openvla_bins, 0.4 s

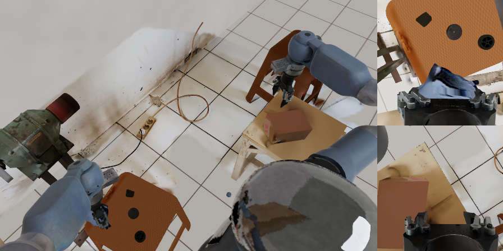R 381 -109 1202, -2 54 84, -31 -80 51, 69. L -317 322 981, -13 62 78, 61 67 -43, 88. Camera 1594, 0 -54 -84

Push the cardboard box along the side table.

170 144 114 126 123 126 170 129 128 129 128 128 128 213
